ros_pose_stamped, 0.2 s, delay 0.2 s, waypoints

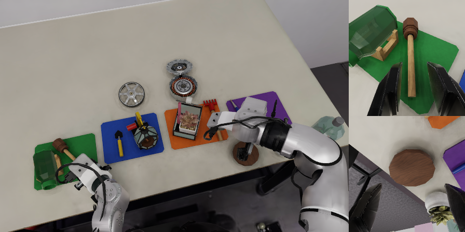R 287 -192 60, -10 -14 -99, 81 -59 0, 83. L 332 268 41, 72 55 -41, 61 -79 1, 30. Camera 68 60 712, 47 -10 -88, -20 -98 0
right_pose: {position: {x: 0.2874, y: -0.1922, z: 0.0601}, orientation: {x: 0.889, y: 0.451, z: -0.076, w: 0.038}}
right_gripper: {position: 0.0825}
left_pose: {position: {x: 0.3325, y: 0.2678, z: 0.0411}, orientation: {x: -0.795, y: -0.274, z: -0.514, w: 0.172}}
left_gripper: {position: 0.0299}

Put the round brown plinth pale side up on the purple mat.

right_pose: {position: {x: 0.2867, y: -0.1912, z: 0.0613}, orientation: {x: 0.889, y: 0.448, z: -0.079, w: 0.043}}
right_gripper: {position: 0.0827}
left_pose: {position: {x: 0.3327, y: 0.2679, z: 0.0417}, orientation: {x: -0.797, y: -0.273, z: -0.511, w: 0.170}}
left_gripper: {position: 0.0300}
